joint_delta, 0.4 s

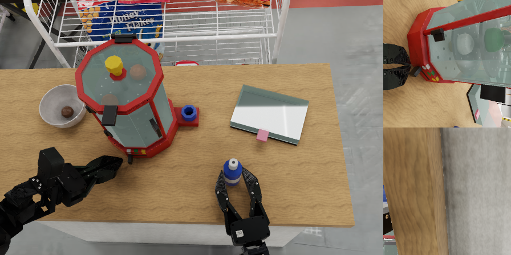R joints 13 -40 37 -84 155 49 21, 413 -229 51, 97 22 3, -23 97 2, 43. L joints -2 35 -27 -114 23 33 -14, 453 56 26, 56 -62 -54, -74 -67 0, 0. Camera 151 -204 851, 43 8 -90, 1 -100 -9

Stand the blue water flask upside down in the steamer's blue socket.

R509469517343293466445485
